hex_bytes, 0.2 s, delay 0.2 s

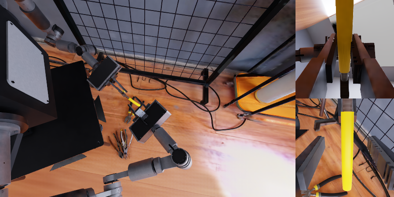R -50 596 219, -53 41 74, 68 -32 66, 42. L -99 607 278, 74 15 -66, 66 -35 66, 12. Camera 991, 2 93 37, 100 -3 0

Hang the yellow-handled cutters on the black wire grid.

800805812800800800FFF800800800800800800FFF
